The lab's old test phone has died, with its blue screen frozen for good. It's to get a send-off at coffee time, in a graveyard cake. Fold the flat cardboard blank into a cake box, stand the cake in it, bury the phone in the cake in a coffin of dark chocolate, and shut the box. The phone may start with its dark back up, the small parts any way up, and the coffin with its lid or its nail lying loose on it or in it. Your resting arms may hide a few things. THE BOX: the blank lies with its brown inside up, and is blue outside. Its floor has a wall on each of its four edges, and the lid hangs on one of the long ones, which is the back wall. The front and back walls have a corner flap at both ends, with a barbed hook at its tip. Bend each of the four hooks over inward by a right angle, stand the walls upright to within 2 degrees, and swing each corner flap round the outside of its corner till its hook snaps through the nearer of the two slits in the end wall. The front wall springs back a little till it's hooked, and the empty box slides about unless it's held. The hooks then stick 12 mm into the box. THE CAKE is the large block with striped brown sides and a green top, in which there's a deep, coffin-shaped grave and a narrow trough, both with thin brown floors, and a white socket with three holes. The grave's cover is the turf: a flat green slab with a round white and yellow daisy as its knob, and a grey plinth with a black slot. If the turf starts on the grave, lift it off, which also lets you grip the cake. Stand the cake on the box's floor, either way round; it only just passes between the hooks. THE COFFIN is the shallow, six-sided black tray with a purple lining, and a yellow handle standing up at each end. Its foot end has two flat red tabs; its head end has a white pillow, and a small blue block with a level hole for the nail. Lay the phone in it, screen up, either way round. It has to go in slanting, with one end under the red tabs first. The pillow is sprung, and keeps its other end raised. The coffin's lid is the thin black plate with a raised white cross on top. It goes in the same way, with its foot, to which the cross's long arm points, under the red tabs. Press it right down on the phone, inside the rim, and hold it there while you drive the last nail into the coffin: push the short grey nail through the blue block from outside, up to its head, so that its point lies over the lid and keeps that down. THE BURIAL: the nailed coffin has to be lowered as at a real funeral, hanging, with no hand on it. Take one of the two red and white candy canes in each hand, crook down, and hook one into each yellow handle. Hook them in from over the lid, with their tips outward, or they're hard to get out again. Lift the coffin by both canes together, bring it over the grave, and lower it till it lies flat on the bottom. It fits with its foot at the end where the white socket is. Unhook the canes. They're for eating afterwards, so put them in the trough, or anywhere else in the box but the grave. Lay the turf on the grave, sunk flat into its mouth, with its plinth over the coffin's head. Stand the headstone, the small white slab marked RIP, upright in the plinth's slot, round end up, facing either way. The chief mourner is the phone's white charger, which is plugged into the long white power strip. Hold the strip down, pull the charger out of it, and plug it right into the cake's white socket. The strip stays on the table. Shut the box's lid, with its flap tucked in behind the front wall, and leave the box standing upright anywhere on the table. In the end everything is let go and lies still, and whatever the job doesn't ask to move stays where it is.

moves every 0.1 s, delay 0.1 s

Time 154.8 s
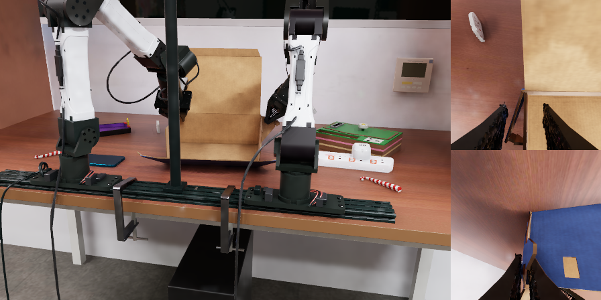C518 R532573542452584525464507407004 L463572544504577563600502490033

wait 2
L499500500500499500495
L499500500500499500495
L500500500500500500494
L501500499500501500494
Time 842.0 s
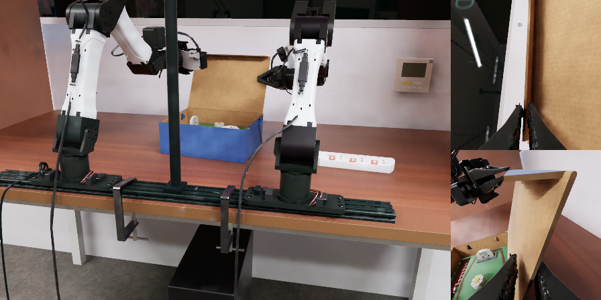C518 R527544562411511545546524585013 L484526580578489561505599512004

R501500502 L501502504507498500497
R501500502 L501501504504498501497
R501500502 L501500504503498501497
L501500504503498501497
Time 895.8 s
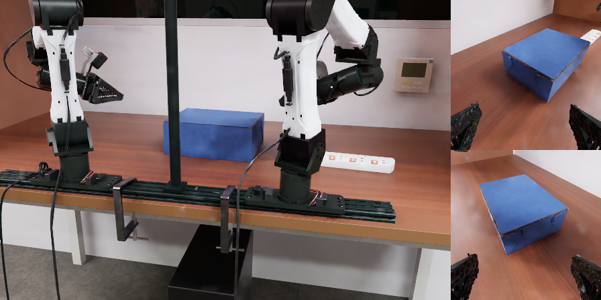C518 R542549498433540563569500572087 L426549522585533541544501410085

R501497502
R501497502
R501497501
R501497501
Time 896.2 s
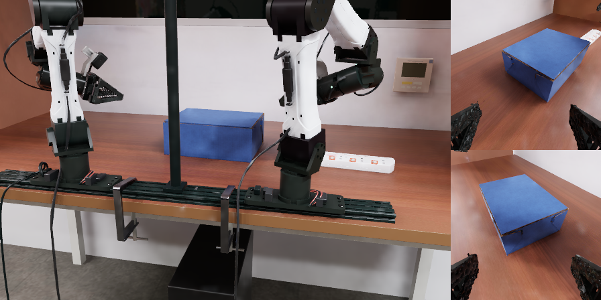C518 R542549498433540563569500572087 L426549522585533541544501410085

R501497501
R502497501
R501497502
R501497502
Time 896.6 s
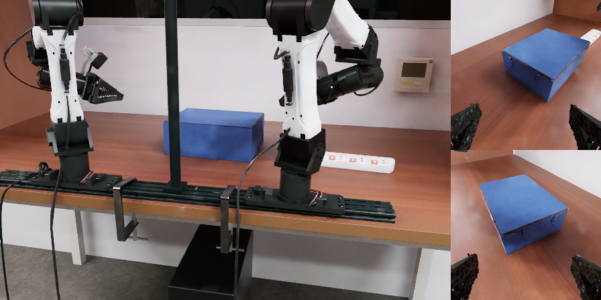C518 R542549498433540563569500572087 L426549522585533541543502410085

done
